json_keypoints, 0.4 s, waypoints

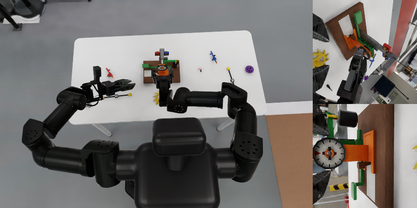R 557 22 116, 87 1 -50, -1 100 0, 65. L 449 190 149, 36 -85 -38, -62 -52 58, 44. Camera -24 57 1250, 30 0 -95, -2 -100 -1
{"right": {"points": [452.6, 20.7, 176.1, 557.2, -20.3, 116.3, 556.3, 64.3, 116.6]}, "left": {"points": [405.3, 292.1, 194.6, 428.7, 173.1, 167.9, 468.7, 206.6, 130.6]}}

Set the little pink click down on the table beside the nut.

{"right": {"points": [430.6, 19.9, 188.5, 535.1, -25.9, 128.6, 534.2, 68.0, 128.8]}, "left": {"points": [404.7, 291.4, 193.9, 427.9, 172.2, 167.2, 468.2, 206.1, 129.6]}}
